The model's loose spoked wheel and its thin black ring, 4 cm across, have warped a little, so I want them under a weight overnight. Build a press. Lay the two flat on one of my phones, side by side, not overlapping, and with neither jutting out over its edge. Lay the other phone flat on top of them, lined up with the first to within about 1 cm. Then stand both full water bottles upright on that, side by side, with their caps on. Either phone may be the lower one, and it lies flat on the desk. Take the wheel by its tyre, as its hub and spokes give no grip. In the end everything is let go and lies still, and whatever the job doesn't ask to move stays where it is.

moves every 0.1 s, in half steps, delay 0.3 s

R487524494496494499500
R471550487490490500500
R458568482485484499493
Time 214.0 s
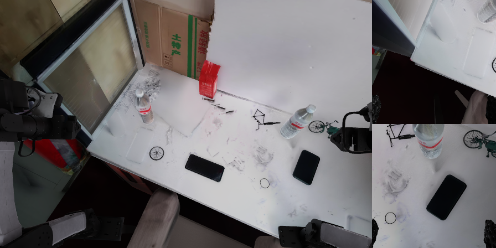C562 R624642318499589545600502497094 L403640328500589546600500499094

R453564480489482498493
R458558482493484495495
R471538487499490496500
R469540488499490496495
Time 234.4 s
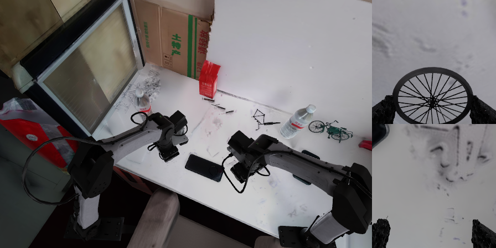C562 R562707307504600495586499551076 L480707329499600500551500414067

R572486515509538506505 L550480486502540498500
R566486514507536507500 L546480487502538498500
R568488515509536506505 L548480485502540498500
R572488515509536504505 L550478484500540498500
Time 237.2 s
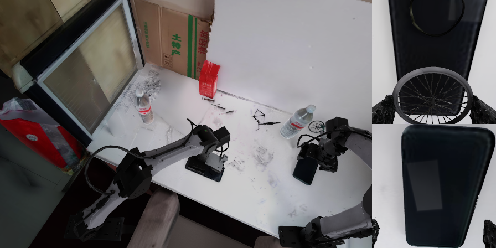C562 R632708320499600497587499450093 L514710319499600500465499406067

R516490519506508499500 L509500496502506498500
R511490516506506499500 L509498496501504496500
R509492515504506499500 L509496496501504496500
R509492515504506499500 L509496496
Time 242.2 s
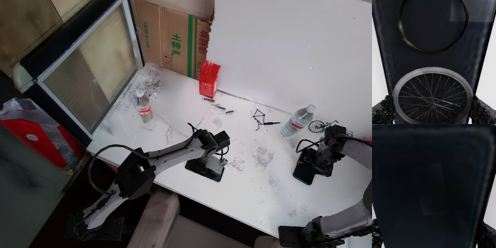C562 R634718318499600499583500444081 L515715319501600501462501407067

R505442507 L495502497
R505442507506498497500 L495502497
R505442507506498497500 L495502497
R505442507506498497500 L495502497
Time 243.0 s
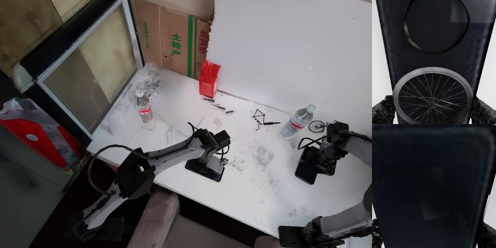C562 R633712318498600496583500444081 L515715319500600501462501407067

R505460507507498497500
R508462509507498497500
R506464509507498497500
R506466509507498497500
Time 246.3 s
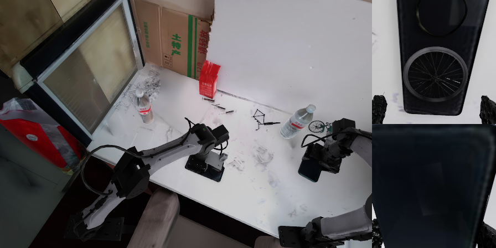C562 R634706319499600500583500444081 L513705321505600500469501405084

R475500495498486500500 L460428526494462479495
R475500495498484500500 L465440519494468481500
R458496494500474500500 L465426529499464476500
R448490494502466500500 L466420533501462471500
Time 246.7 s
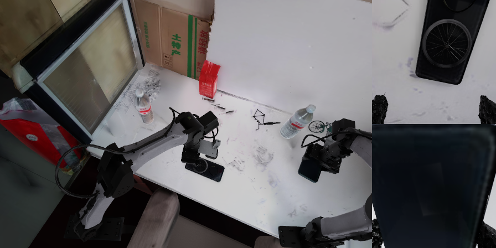C562 R633707318499600499584500446081 L506695325512599498484500401080

R452488493502468500500 L473428528501466473500
R446480496506464499500 L470424534503462473500
R444476497508462498500 L466426537504460471500
R452478495506468499500 L473438530503466475500
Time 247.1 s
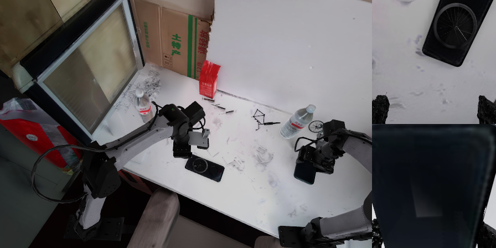C562 R626709316499600496591499459081 L498687330520598500501499400079

R448480494506464501500 L468432537507464472494
R444482493504462501500 L467428541508460470494
R451482491504468501500 L475440531507468474500
R444480493504464501500 L469434539509464472500
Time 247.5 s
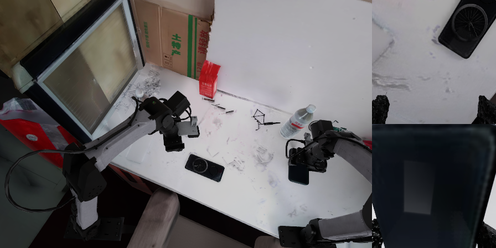C562 R618708316500600497597500475081 L491680335528596505517500401077

R441480489504460501500 L468432543512460469500
R428480487504452501500 L455432550514454467500
R422480485502448502500 L450426557518450466500
R424480484502450502500 L453424560522450465500
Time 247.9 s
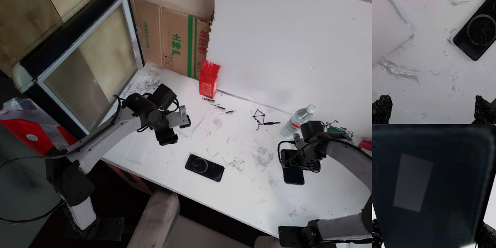C562 R609707315500600498600500493081 L485675339535593512534500406074

R426480484502450502500 L455428562524450465500
R426478484502450502500 L453436562524450467500
R426476484502450502500 L450438567526450466500
R424476488502450502500 L448440569530448468500
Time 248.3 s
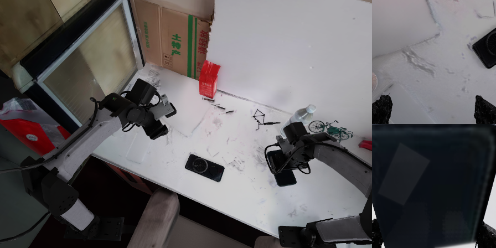C562 R596707313501600498598500521081 L474668346540587527555501417074

R425474492502450502500 L447440571533448471500
R424474494502450502500 L443438574536446475500
R427478494500452500500 L443436576538448476500
R448484494498464498500 L455440564533458481500
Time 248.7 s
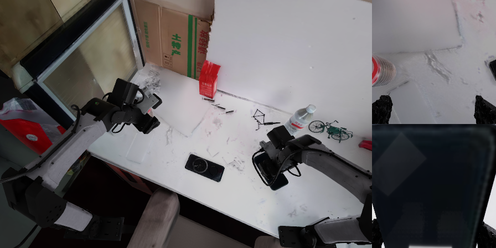C562 R584706310500600499589500546081 L465665352541580543573499432074

R458486494496470499500 L460442559533462483500
R464486495496474499500 L464440554532466486500
R462486495498474498500 L461444550530466486500
R464486493498476500500 L462442548530468488500
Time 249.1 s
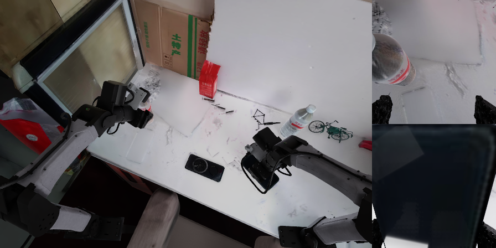C562 R575705309500600500577500564081 L458663359537573557584499446074

R475486495498482500500 L471444540526474489500
R479486498498486500500 L474446534527478491500
R479486498498486498500 L474446534525478491500
R477486496498486498500 L472448532525478491500
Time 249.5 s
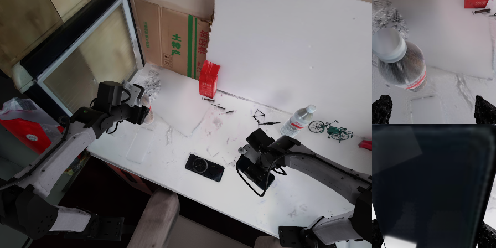C562 R570705308500600500569500572081 L454662363533569565590499456074

R475486495498484498500 L472448534525478491500
R477486496498486500500 L472448532525478491500
R483488497498488500500 L475448529523480492500
R487488498498492500500 L480448524521484494500
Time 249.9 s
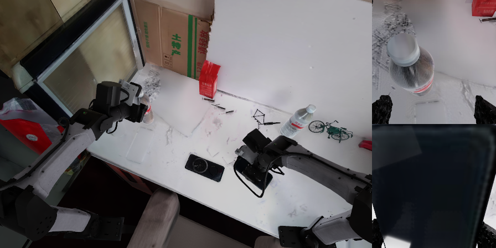C562 R567704308500600500565500576081 L452662365530566569592500461074

R492488500498494498500 L484448521521486494500
R492488500 L485450519519488494500
R492488500 L485450519519490492500
R491488498 L487452519519490492500
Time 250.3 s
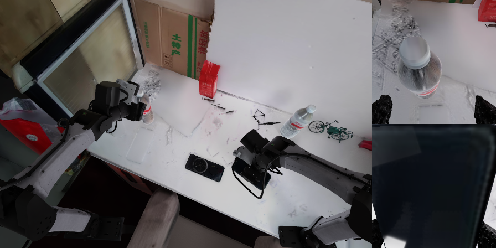C562 R566704308500600500562500578081 L451661366527565571593500464074

R493490497 L489456516517492495500
R497494496 L494470511511494496500
R502498498 L497488507506496499500
hold
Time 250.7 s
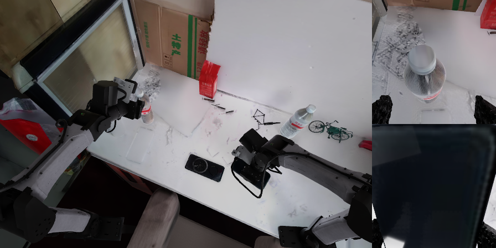C562 R565703308500600500561500579081 L450656367526560576594500467074

hold
L500506500
L502506498
L502506498
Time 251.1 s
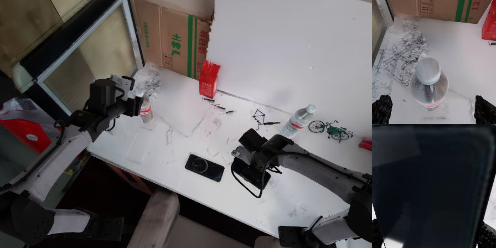C562 R565703308501600499561500579081 L449654368525557578595500469074

L502506498
L502504500
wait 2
R473500505500496502500 L503512518
R447502510500492502500 L505524534
R421502515500488502500 L506530544
R411502513500488502500 L508534549
